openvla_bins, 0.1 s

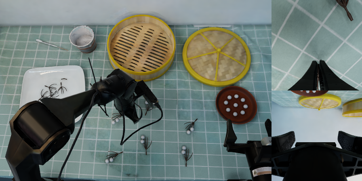R 317 95 695, 3 -79 61, -100 1 6, 99. L -36 72 860, 0 41 91, 56 76 -34, 2. Camera 855, -3 -38 -92

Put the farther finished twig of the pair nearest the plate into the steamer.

128 128 128 128 128 128 255 128 128 128 128 128 128 0
